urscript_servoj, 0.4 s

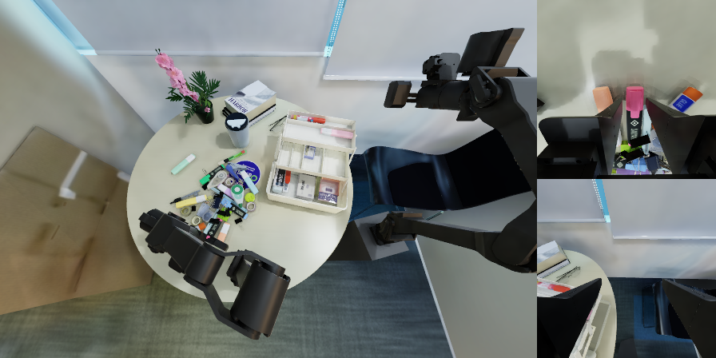R joints -13 70 74 -44 -1 1, 344 -307 286, 75 -16 -64, -23 -97 -3, 86. L joints 51 77 36 -50 0 -89, 114 372 20, -1 -1 -100, 63 77 -1, 33. Camera 12 182 652, 41 -10 -91, -23 -97 1
servoj([-0.2249, 1.2182, 1.2895, -0.7666, -0.0118, 0.0212]) # right
rq_move(0) # right
servoj([0.8896, 1.3390, 0.6258, -0.8670, 0.0007, -1.5600]) # left
rq_move(157) # left

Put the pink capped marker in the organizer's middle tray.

servoj([-0.2406, 1.2184, 1.2887, -0.7664, -0.0099, 0.0212]) # right
servoj([0.8928, 1.3441, 0.6251, -0.8565, 0.0007, -1.5600]) # left
rq_move(215) # left
